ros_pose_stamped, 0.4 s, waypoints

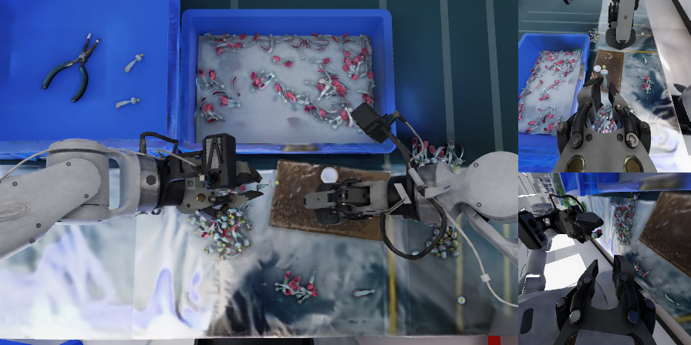R 312 -76 157, -1 87 -49, -1 -49 -87, 25. L 335 11 132, 5 -90 -43, -100 -6 2, 8. Camera 236 2 898, 16 0 -99, 1 -100 0
right_pose: {position: {x: 0.3116, y: -0.0757, z: 0.1571}, orientation: {x: -0.864, y: 0.002, z: 0.006, w: 0.504}}
right_gripper: {position: 0.0254}
left_pose: {position: {x: 0.3348, y: 0.0105, z: 0.1322}, orientation: {x: 0.619, y: -0.577, z: 0.382, w: 0.370}}
left_gripper: {position: 0.0085}

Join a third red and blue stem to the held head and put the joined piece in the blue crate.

right_pose: {position: {x: 0.3129, y: -0.1253, z: 0.1830}, orientation: {x: -0.866, y: 0.003, z: 0.002, w: 0.501}}
right_gripper: {position: 0.0261}
left_pose: {position: {x: 0.3752, y: 0.0599, z: 0.1536}, orientation: {x: 0.669, y: -0.565, z: 0.357, w: 0.325}}
left_gripper: {position: 0.0000}
